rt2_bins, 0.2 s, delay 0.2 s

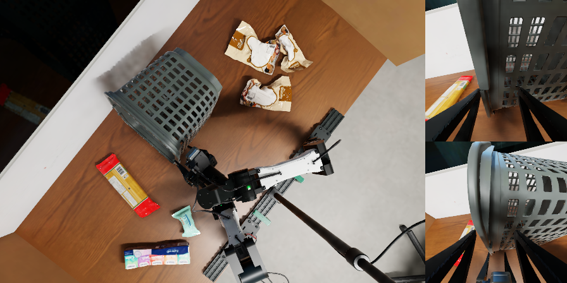R 385 86 349, 92 1 -39, -6 -98 -17, 57. L 383 115 162, 99 -6 -14, -8 -98 -19, 57. Camera 324 25 1275, 2 -3 -100, -79 -61 0

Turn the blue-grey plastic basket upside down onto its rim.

0 117 109 133 128 127 128 105 124 149 135 128 129 128 104
